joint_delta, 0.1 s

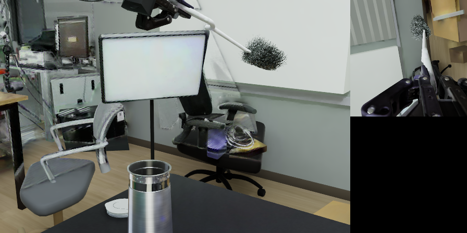R joints -5 -1 7 -108 -67 91 25, 530 -236 523, -10 -92 -37, 17 36 -92, 12. Camera 96 343 513, 60 -76 -25, -79 -62 0

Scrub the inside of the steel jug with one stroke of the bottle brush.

R507524508478420455524488
